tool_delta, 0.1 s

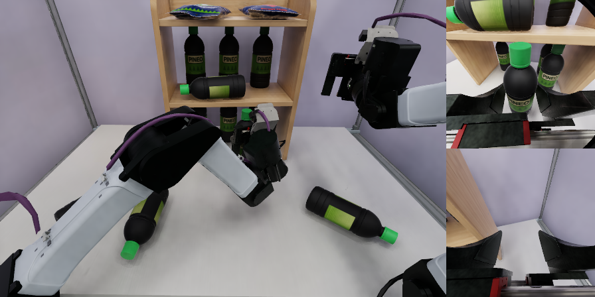R 332 173 591, 26 -5 96, 97 2 -26, 87. L 64 330 581, -30 -13 95, 95 1 30, 65. Camera 459, 0 54 84, 100 -1 0

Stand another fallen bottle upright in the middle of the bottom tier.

R500500500500500500501 L468496510500498499459
